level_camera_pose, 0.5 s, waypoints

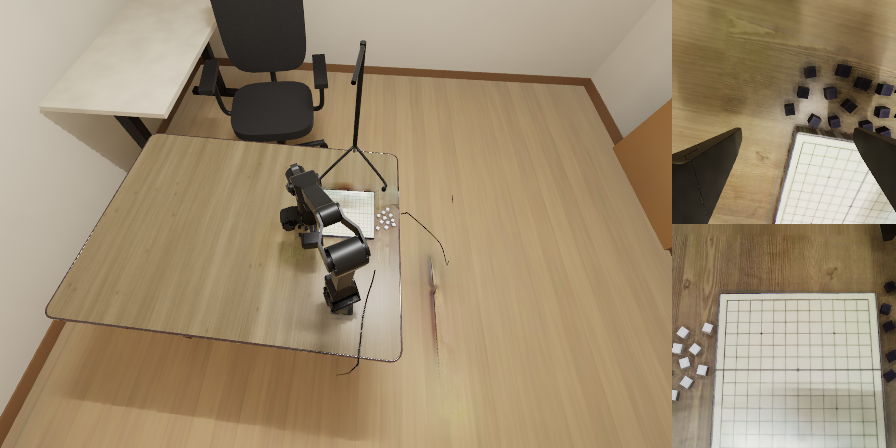R -74 805 420, 0 100 0, -12 0 99, 86. Camera 865, 0 88 48, 100 0 0
R481701355500600500488500599086

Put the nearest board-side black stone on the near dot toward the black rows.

R480703354500600500478500598086
